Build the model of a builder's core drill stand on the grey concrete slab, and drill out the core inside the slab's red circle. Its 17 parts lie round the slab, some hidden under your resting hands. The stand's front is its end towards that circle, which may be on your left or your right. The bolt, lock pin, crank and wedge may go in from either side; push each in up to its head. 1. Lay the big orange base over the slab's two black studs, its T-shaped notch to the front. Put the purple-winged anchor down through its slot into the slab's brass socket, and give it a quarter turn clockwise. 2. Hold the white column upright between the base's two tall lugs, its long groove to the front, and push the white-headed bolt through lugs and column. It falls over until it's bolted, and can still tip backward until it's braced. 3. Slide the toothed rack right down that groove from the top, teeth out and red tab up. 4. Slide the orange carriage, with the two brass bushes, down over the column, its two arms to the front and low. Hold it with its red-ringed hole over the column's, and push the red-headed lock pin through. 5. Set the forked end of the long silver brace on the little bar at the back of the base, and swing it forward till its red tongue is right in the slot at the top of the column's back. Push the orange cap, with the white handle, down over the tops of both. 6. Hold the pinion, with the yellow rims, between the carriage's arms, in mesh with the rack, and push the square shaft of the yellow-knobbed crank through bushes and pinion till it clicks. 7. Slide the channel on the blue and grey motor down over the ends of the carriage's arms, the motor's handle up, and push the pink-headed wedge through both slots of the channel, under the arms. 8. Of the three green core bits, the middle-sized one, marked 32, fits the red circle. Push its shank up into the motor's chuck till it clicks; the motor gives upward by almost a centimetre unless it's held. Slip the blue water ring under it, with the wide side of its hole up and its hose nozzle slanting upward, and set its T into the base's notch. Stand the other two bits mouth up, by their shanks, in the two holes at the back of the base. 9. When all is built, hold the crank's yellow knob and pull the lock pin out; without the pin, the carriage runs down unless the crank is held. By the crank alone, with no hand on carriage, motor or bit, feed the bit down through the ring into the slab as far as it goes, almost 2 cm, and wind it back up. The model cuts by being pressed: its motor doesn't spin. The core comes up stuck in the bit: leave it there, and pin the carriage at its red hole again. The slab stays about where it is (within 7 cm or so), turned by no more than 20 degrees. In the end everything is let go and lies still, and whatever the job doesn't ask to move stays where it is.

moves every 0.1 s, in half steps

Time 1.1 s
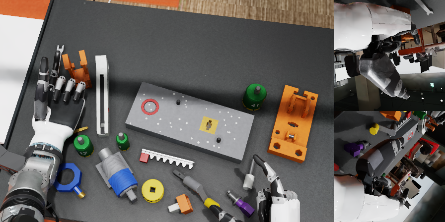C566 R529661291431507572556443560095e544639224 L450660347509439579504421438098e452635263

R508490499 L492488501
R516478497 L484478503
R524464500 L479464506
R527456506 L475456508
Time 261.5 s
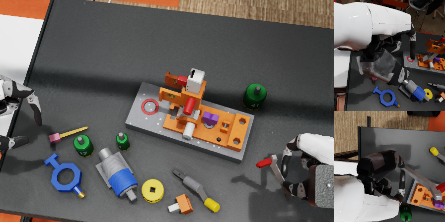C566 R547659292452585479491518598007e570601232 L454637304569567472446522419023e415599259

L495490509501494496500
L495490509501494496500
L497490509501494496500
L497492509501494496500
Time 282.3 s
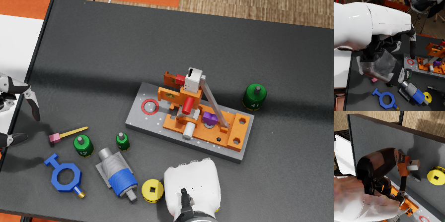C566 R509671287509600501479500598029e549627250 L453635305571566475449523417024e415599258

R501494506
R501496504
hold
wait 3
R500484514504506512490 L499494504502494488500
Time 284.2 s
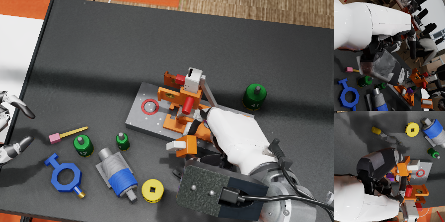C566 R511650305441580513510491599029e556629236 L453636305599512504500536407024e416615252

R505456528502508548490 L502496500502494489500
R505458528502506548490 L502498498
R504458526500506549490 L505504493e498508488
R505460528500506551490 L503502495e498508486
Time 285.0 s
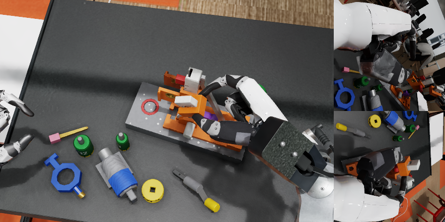C566 R514638316411538524525499597029e549634236 L453635306599509506502537407024e416616251

R501458528504504550490 L500504498
R501460530502504550490
R501462530502504550490
R503468532502504550490
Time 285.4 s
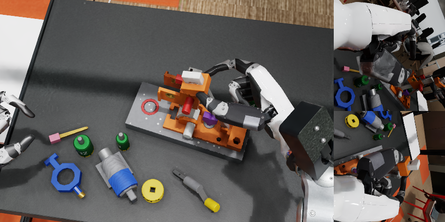C566 R516633322405513529530506595029e544636239 L453635305599509506502537407024e416617250

R503472532504504550490
R499480518504502534490
R496490515505500528490 Le498506490
R494498511504498524490 Le498506488
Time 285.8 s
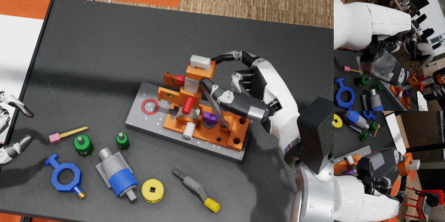C566 R517633326406495534533512594029e541637242 L453636305599509506503536407024e416617250

R492502513504498526490
R491502508505498517490 L502496502
R490500502506496511490
R488498498505494505490
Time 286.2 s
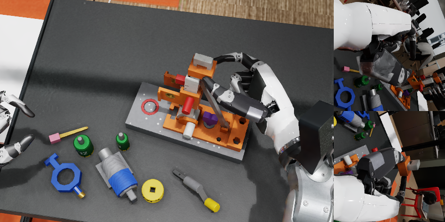C566 R518636328407488536534514593029e539637243 L453636305599509506502537407024e416617249

R487498496505494505490
R485496496505494505490
R485492496507494505490
R486490498505494503490
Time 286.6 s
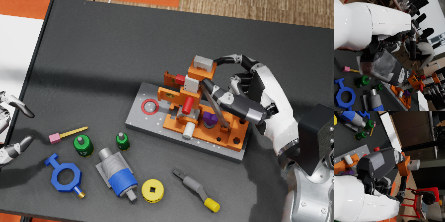C566 R518637328407488535534513593029e539637243 L453636305599509506502537407024e416617249

R486490498503494504490
R487490496503494504490
R487490496503494504490
R487490496503496504490
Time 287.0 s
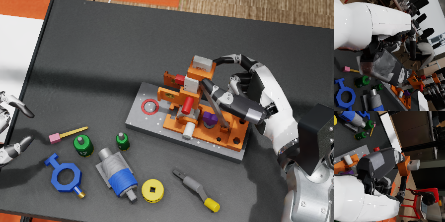C566 R518637328407487535533513593029e539637244 L453636305599509506502537407024e416617249

R488490498503496504490
R491490497
R496494499
R498496500
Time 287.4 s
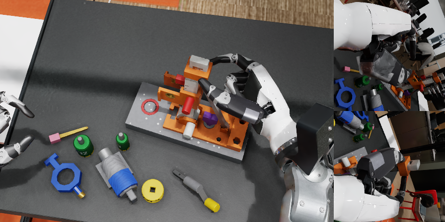C566 R517636328407486533532513594029e538637244 L453636305599509506502537407024e416617249

hold
hold
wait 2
R498500498502502498490
R498502498
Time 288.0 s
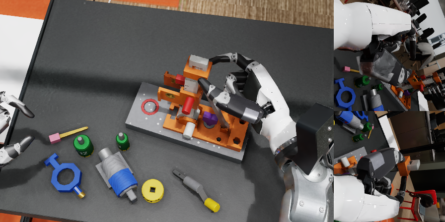C566 R516636328407485533532512594029e538637244 L453636305599509506502537407024e416617249

R498504498
R498510498
R500514498
R500518498
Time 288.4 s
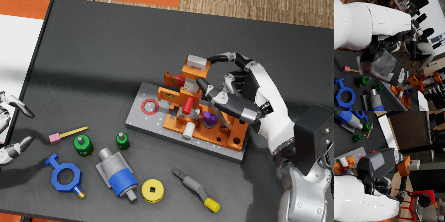C566 R516636327407485533532511594029e538637243 L453636305599509506502537407024e416617249

R502520498
R502520498
R502520498
R500518498
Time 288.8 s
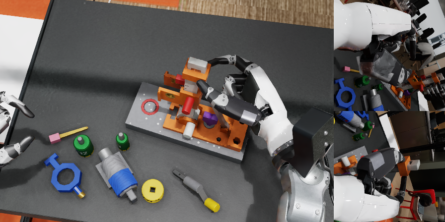C566 R516638328407485534532511594029e538637243 L453636305599509506502537407024e416617249

R500514498
R500512498
R500510498
R500510498
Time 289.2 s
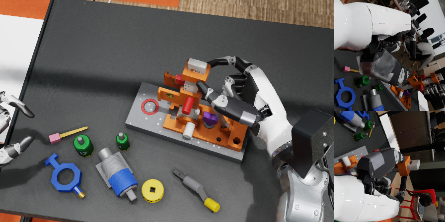C566 R516638327407485534532511594029e538637243 L453636305599509506502537407024e416617249

R500508498
R500508498
R500508500
R500506500
hold
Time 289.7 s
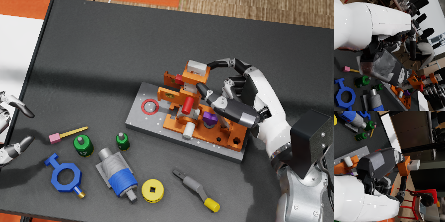C566 R516639327407486534532512594029e538637243 L453636305599509506502537407024e416617249

hold
hold
R500502500
R502506500500502498490
R500510500
